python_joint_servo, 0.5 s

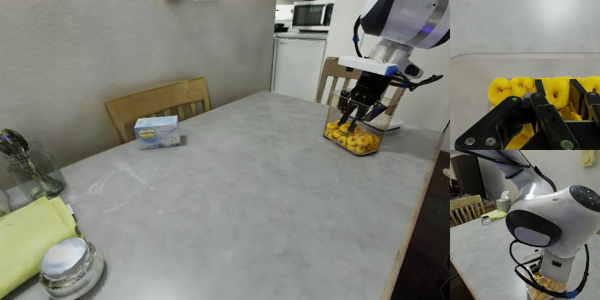R joints -24 31 -8 -113 38 135 50, 532 -259 66, 16 34 -93, 92 -40 2, 33. Camera 371 419 365, 60 -59 -53, -71 -70 -3
arm.servo_j([-0.426, 0.535, -0.145, -1.978, 0.667, 2.348, 0.872])
arm.gripper.move(0.033)

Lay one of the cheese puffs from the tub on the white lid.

arm.servo_j([-0.411, 0.448, -0.177, -1.989, 0.611, 2.290, 0.930])
